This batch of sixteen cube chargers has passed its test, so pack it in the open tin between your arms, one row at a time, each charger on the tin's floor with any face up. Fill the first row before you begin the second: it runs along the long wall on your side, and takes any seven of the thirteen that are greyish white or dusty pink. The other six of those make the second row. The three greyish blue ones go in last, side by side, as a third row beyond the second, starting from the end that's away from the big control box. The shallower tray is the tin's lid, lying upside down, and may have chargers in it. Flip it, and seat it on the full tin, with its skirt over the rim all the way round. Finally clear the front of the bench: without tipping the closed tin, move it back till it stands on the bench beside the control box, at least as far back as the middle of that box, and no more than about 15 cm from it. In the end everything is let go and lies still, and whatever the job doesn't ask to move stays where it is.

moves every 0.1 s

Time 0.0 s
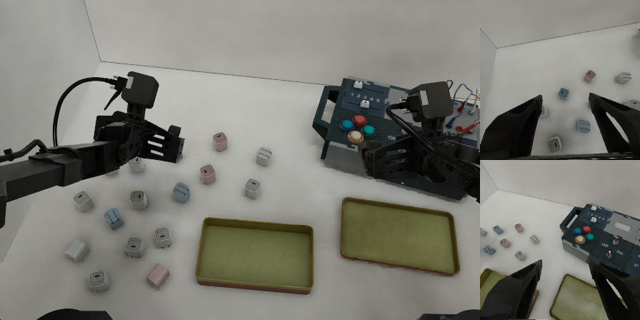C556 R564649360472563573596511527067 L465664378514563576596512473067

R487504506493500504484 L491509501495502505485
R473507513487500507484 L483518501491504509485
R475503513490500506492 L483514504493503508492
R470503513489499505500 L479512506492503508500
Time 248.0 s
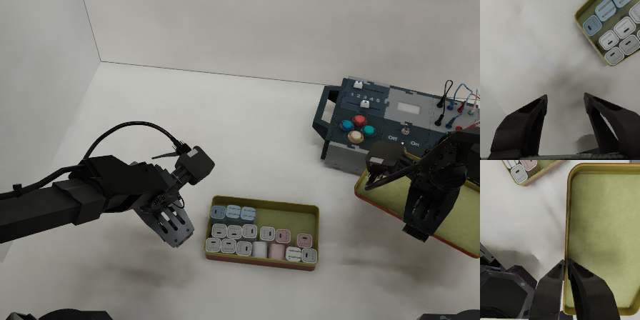C556 R579669331502600495558503582002 L467677338488595528566528430052

R491489513503507501498 L498504504497498497500
R491490513502507500498 L499504504497498497500
R491491513502507500498 L499503505497498497500
R491491512502507500498 L499503505498499497500
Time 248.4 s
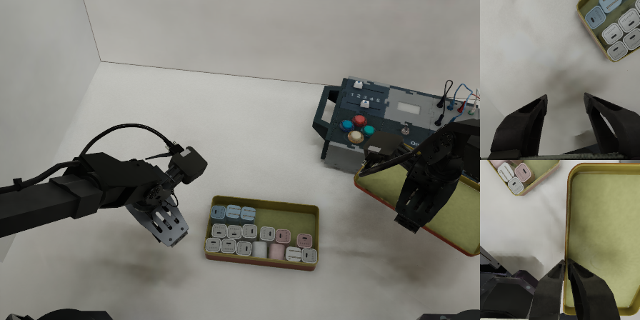C556 R577667333501600495565503576002 L465679337489597522568524431052

R493493510502504501498 L502501507
R495494509 L504499507
R496496508 L505499507
R496496508 L505498507
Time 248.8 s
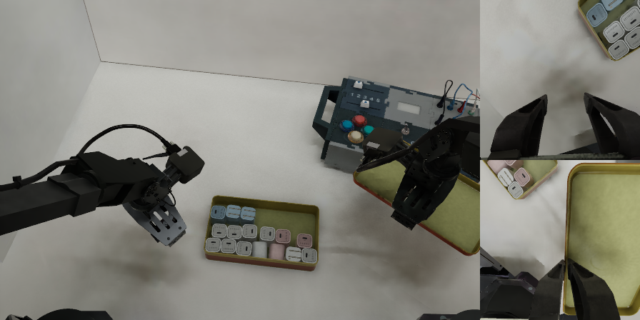C556 R577666333501600495567503575002 L465680337490597521569522431052

R496495508 L505498507
R497495508 L505498507
R497497505 L504498506
R498498503 L503498504
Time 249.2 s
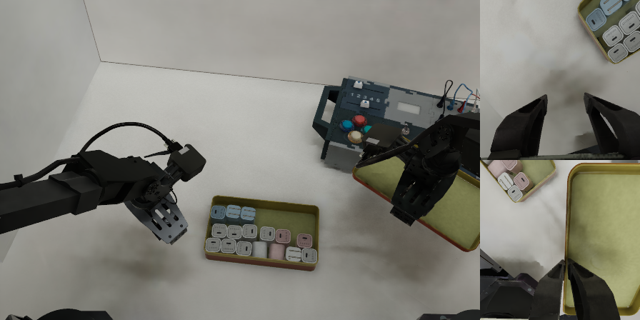C556 R576665335501600496567502575002 L465679339491597522568522431052

R499499502 L502499503
hold
hold
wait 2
R494499505500508500498 L493505499496497498500
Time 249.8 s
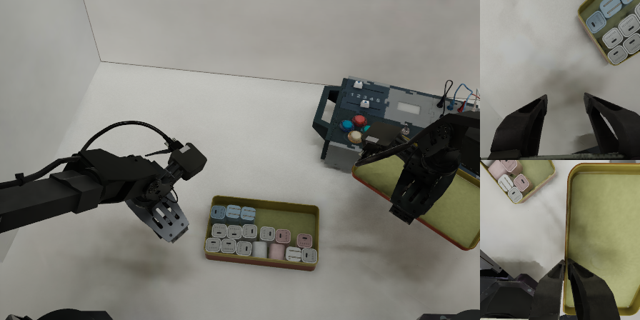C556 R576665335500600497568502573002 L466679339492597522568522430052

R489497511500516500498 L487509499492495497500
R486497515500520500498 L483512499489493496500
R485498516500520500498 L483512498489493495500
R485499516500521500498 L486511497489492495500
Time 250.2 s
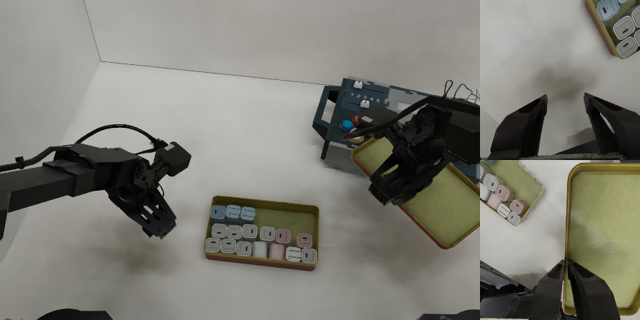C556 R571664341499600497585502553002 L460683339495599510573510433052

R485500515500521499498 L488509497488492495500
R485500516500520499498 L494506498492495496500
R484499516500520500498 L497502499496497498500
R485499516500520500498
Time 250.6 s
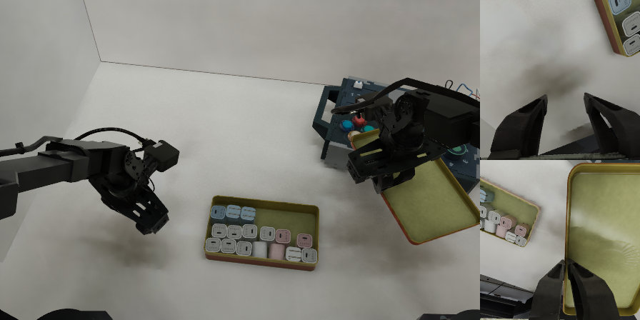C556 R565664346499600497596502528002 L458685338498600501577502437052

R485499516500521500498
R485499516500521500498
R485499516500520500498
R485498516501520500498
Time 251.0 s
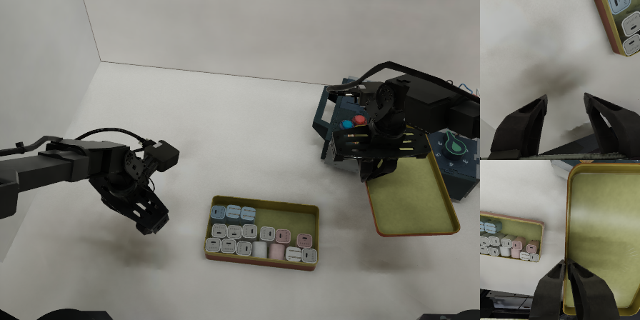C556 R560665352498600497600502500002 L458685338499600501578502437052

R485498516501520500498
R485498516500520500498
R485498517500521499498
R485498517501521499498
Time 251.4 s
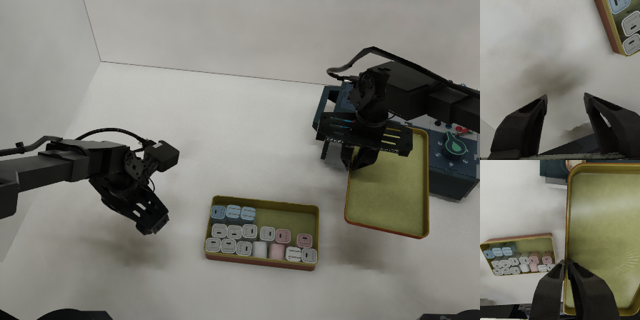C556 R554665358497600498596502472002 L458685338499600501578502437052

R485498516501520500498
R485497516501520500498
R485497517501521500498
R485497516501520500498
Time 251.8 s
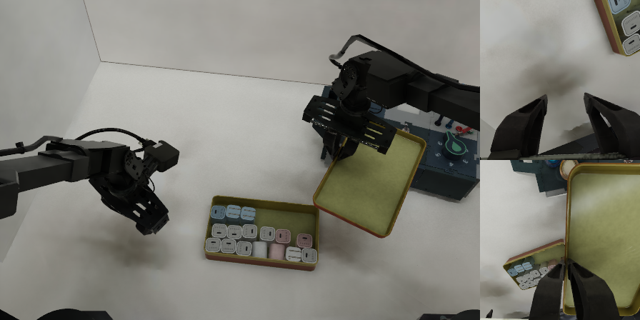C556 R548665364497600499585502447002 L458685338499600501578502437052

R485497517501520500498
R485496516501520500498
R485496516501520500498
R485496516501520499498
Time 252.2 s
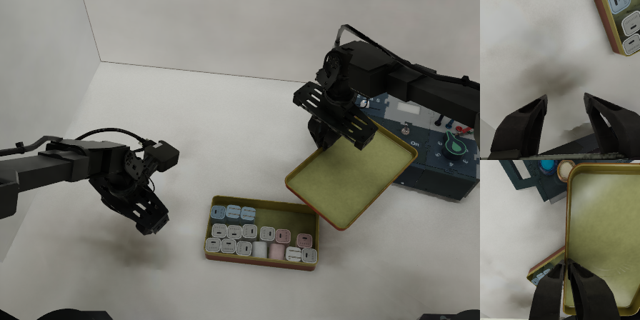C556 R543665370496600500567502426002 L458685338499600501578502437052

R485496516500521500498
R485496516501520500498
R486495517501520500498
R485495516501520499498
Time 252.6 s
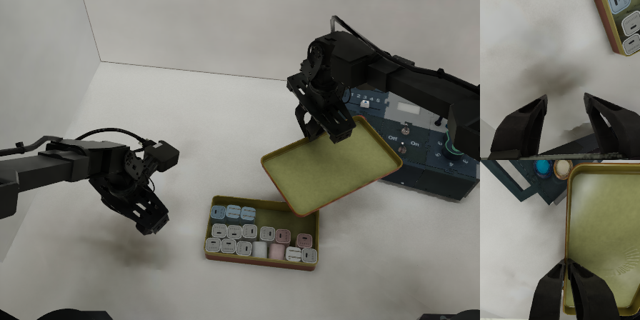C556 R537665375497600500544502410002 L458685338499600501578502437052

R485495516501521499498
R485495516501521500498
R487494516501519500498
R491493511501512500498
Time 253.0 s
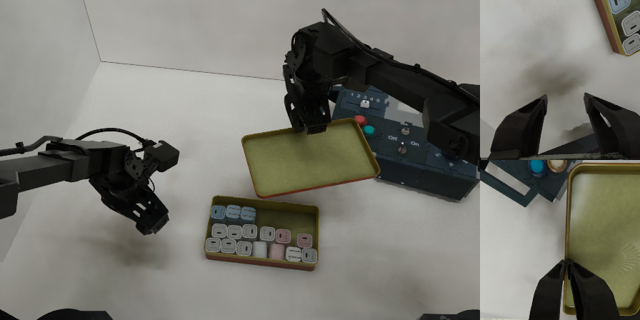C556 R532666381497600501520501402002 L458685338499600501578502437052

R492493509501510500498
R493493508502510500498
R493493508502510500498
R494493507501508500498
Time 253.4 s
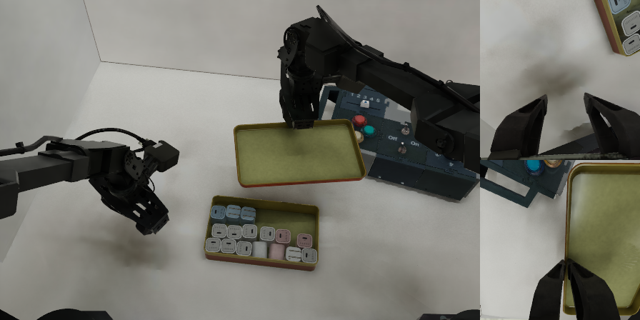C556 R530666384497600502507502400002 L458685338499600501578502437052

R496493505501505500498
R497493505501507499498
R496493505501510500498
R494493505501512500498
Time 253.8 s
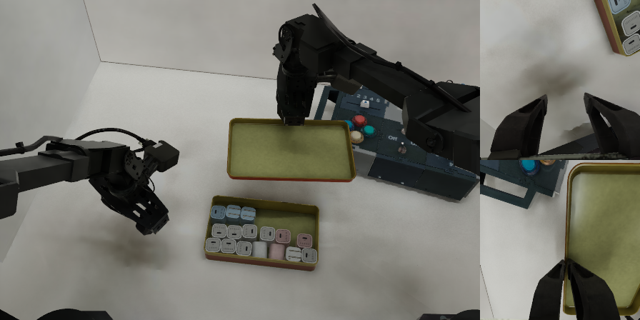C556 R528666385498600501495501400002 L458685338499600501578502437052

R496493504502509500498
R498492502502504500498
R500491501
R500492501
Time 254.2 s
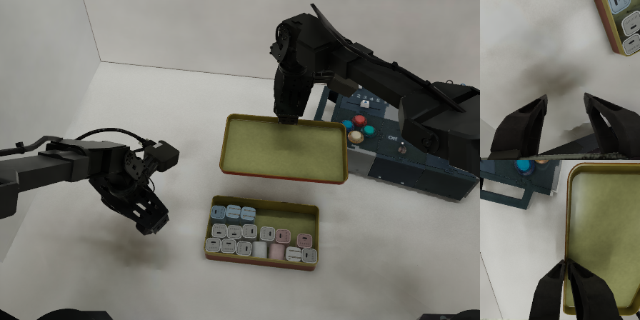C556 R527666386498600502489502401002 L458685338499600501578502437052

R501492501
R501493500
R500493501
R500493501
R500493501
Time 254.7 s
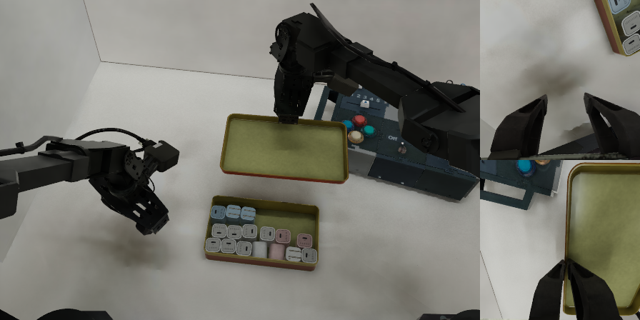C556 R527666386499600502489502401002 L458685338499600501578502437052

R500494501
R500495501
R500496500
hold
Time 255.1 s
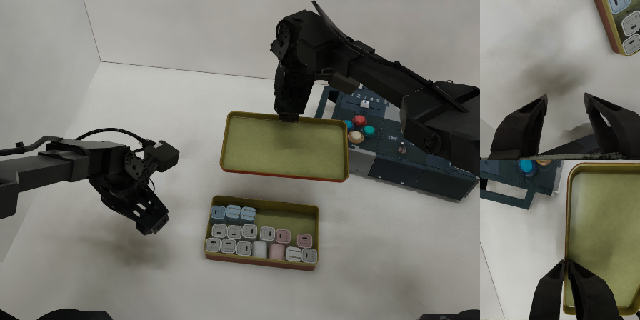C556 R527664386498600503489503401002 L458685338499600501578502437052

hold
hold
hold
L503484501507504503494
L505468501513508506494
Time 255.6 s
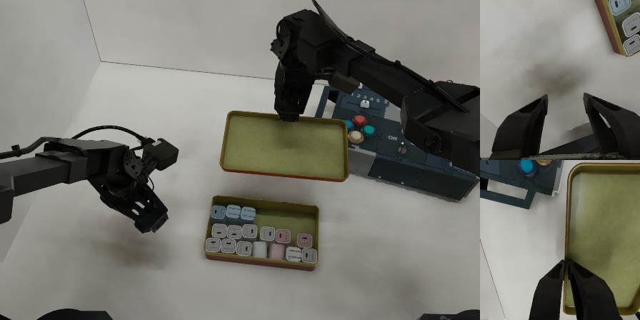C556 R527664386498600503489503401002 L458682339497600505577506436048

L514458500518511507500
L521458500518512508500
L526469500518512508500
L529480501518512508500
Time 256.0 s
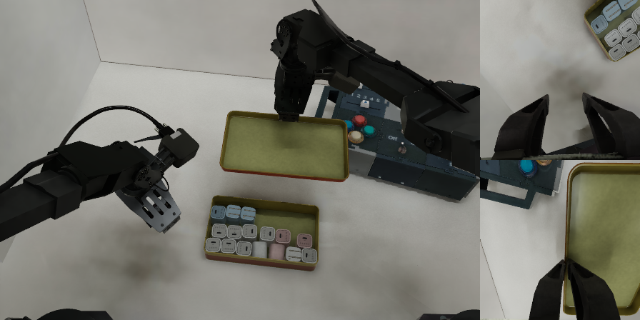C556 R527664386498600503489503401002 L465669339490595528568527432047

L531489501519512509500
L531494501519512509500
L532497501519513509500
L531498502518513510500
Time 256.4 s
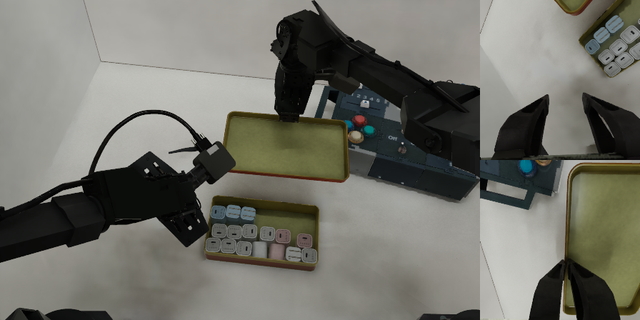C556 R527664386498600503489503401002 L476666340486585551557549434047

L531500502518513510500
L530500502518513510500
L531500502519513510500
L531500502519512510500
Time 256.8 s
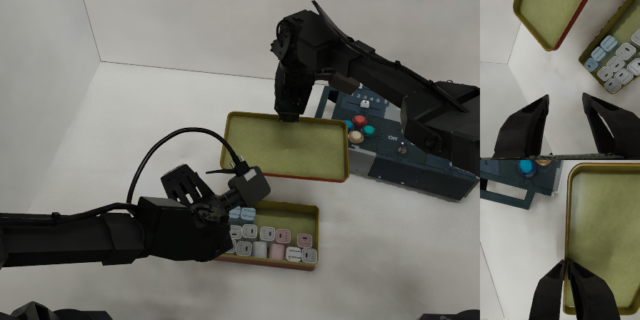C556 R527664386498600503489503401002 L486666341486570570543568440047

L532500502519512510500
L534498502520512510500
L535496502520512509500
L536496502520512508500
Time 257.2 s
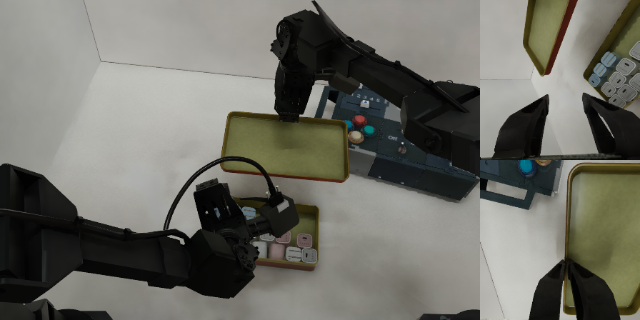C556 R527664386498600503489503401002 L496666342488551585527584453047

L536496502520511508500
L536496502520511508500
L537495501520512507500
L535495500519511506500
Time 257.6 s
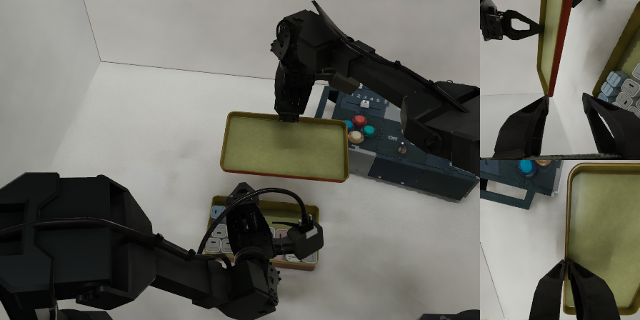C556 R527664386498600503489503401002 L507666343495530595512595471047

L526495499514508504500
L522495499512507503500
L520496499511506502500
L520496498510506502500
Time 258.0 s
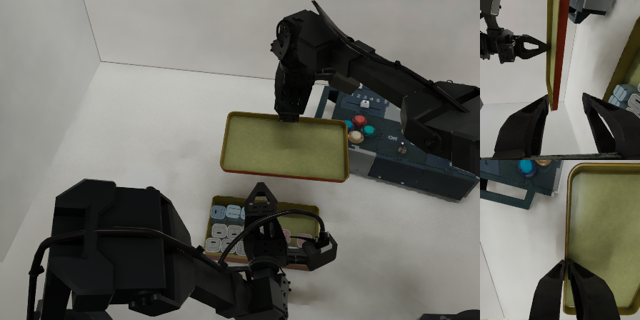C556 R527664386498600503489503401002 L514666344501517599505598483047

L518496498509506501500
L514496497507505500500
L513495497507504501500
L512496497508505501500
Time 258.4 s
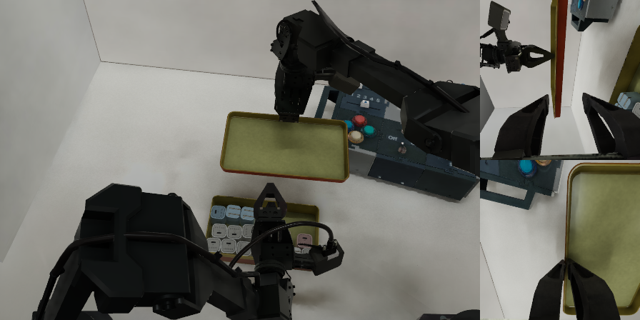C556 R527664386498600503489503401002 L517666344504510599501600490047

L514495497510506502500
L514495497510506502500
L512495497508505501500
L508496497505504499500
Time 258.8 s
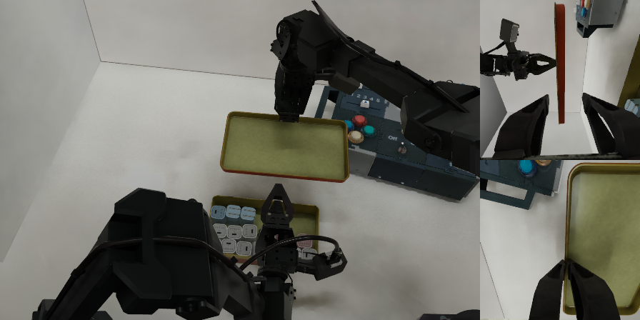C556 R527664386498600503489503401002 L520666344509501600496600499047

L506496497503503498500
L504497497
L503497497
L503496497
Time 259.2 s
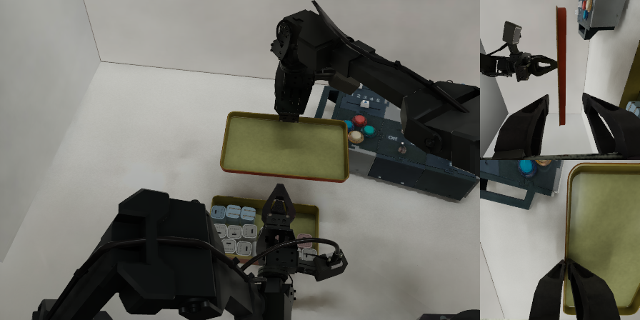C556 R527664386498600503489503401002 L521665344510500599497600501047

L503497497
L502498498
L501499499
hold
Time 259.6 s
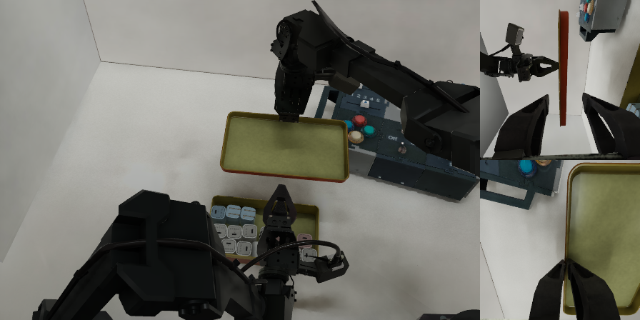C556 R527664386498600503489503401002 L521665344511499599498600502047

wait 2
L500499508
L501499516
L500499523
L498499527
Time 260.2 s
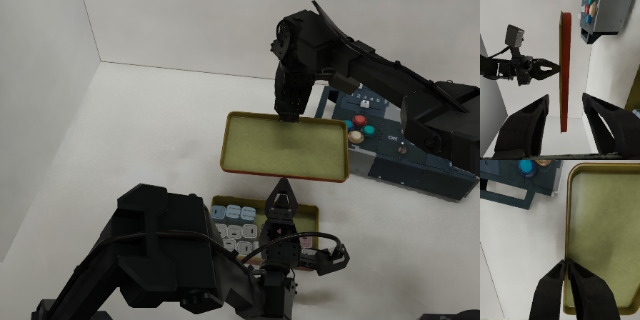C556 R527664386498600503489503401002 L523664348513498599499600502047

L499499525
L500500521
L500500516
L499501511
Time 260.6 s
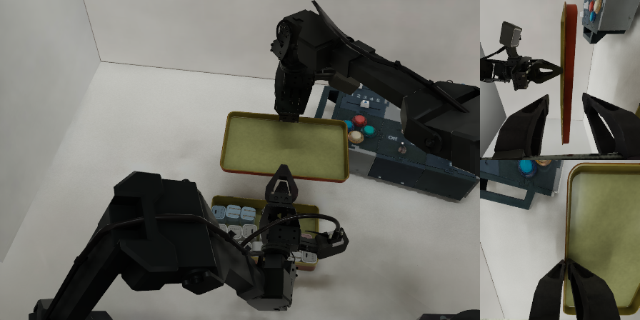C556 R527664386498600503489503401002 L523664353512498599499600502047

L499502507499499501491
L498502505499499501491
L498502504499499501495
L497501504
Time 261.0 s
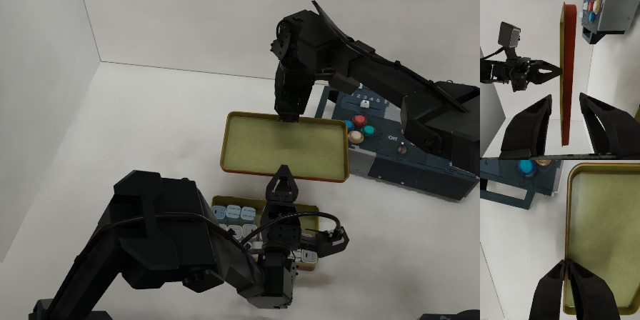C556 R527664386498600503489503401002 L523664354513499599499600501038

L497501504
L498500504
L499500502500499500494
L500500501500499500494
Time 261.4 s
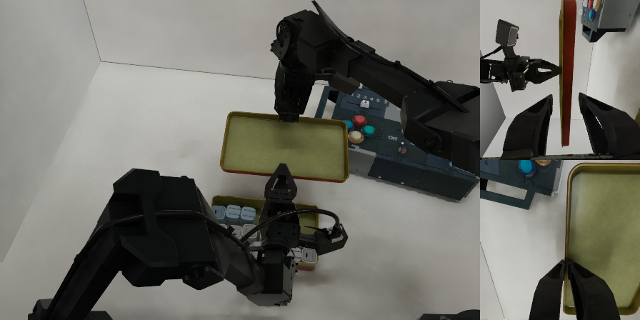C556 R527664386498600503489503401002 L523664355511499599498600501034

hold
hold
hold
hold
L500500500500500500468
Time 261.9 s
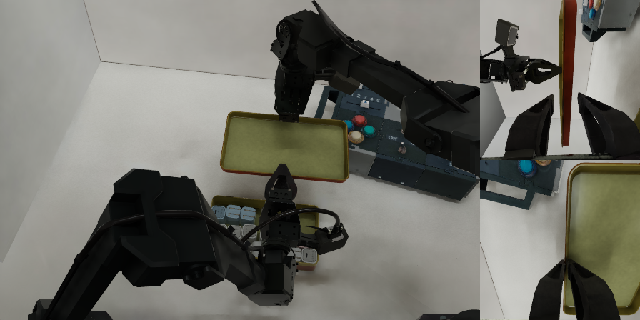C556 R527664386498600503489503401002 L522664355511499599498600501026

L500500500500500500468
L500500500500500500482
L500499500501500500489
L500499500501500500489
